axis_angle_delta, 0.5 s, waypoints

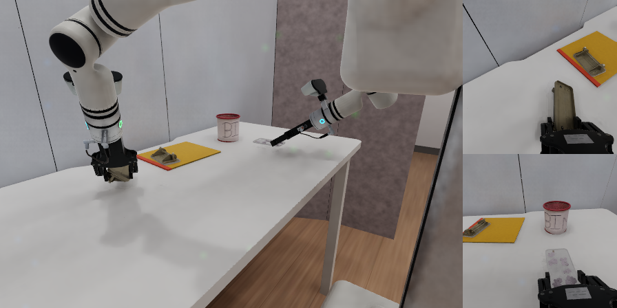R 312 -175 38, 82 2 -57, 2 -100 1, 54. L 463 313 44, 45 -31 -84, -59 -81 -2, 47. Camera -87 619 287, 57 -76 -32, -80 -60 0

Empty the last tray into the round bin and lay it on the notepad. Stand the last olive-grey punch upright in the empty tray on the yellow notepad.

right position: 6.5 -1.3 8.2; rotation: 0.02 0.95 0.32 3.3; gripper: 1.3
left position: -3.6 -5.5 7.4; rotation: 0.06 -0.37 -0.93 35.1; gripper: 0.3
